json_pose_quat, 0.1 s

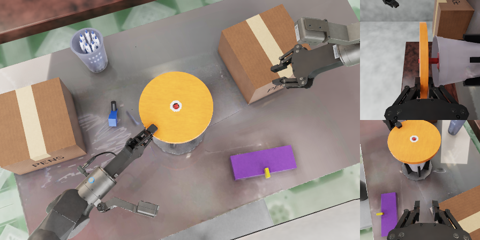R 359 -247 275, 19 69 -70, 96 -27 0, 22. L 353 35 186, 47 -88 1, 1 -1 -100, 12. Camera 117 51 1045, 27 -9 -96, -32 -95 0
{"right": {"position": [0.359, -0.247, 0.275], "rotation": [0.233, -0.734, -0.559, -0.307], "gripper": 0.022}, "left": {"position": [0.353, 0.035, 0.186], "rotation": [0.173, -0.167, 0.683, -0.690], "gripper": 0.012}}

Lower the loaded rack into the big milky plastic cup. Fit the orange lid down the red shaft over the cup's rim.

{"right": {"gripper": 0.024}, "left": {"position": [0.354, 0.036, 0.173], "rotation": [0.172, -0.168, 0.681, -0.692], "gripper": 0.000}}
